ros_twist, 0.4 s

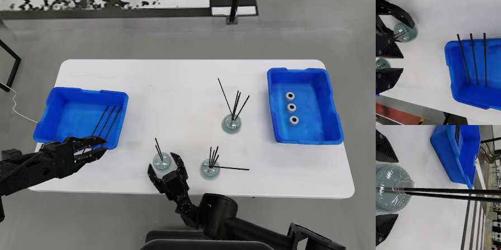R 364 131 22, 78 46 -41, 51 -86 0, 80. L 350 276 228, 51 -40 -76, 83 1 55, 16. Camera 151 -1 856, 39 4 -92, 3 -100 -3

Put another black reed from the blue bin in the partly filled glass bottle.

right_twist: {linear: {x: 0.000, y: 0.000, z: 0.000}, angular: {x: 0.00, y: 0.00, z: 0.00}}
right_gripper: {position: 0.060}
left_twist: {linear: {x: -0.012, y: 0.144, z: -0.074}, angular: {x: 0.81, y: -0.45, z: -0.52}}
left_gripper: {position: 0.017}
